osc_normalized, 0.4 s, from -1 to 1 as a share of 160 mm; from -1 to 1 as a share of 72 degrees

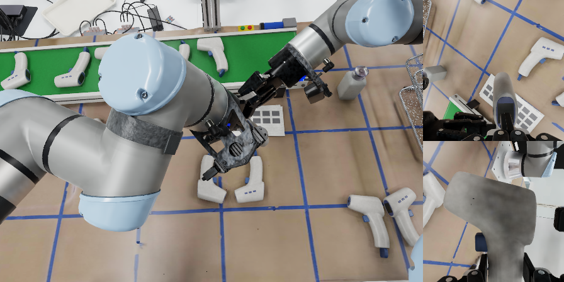R 481 -49 288, -41 78 -47, -31 36 88, 40. L 421 -54 339, 27 -38 -89, -44 77 -46, 1. Camera 178 -13 815, 40 4 -91, -3 -100 -5

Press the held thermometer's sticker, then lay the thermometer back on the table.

[0.000, 0.000, 0.000, 0.000, 0.000, 0.000, 0.99, 0.018, -0.019, -0.070, 0.011, -0.001, -0.001, 1.00]
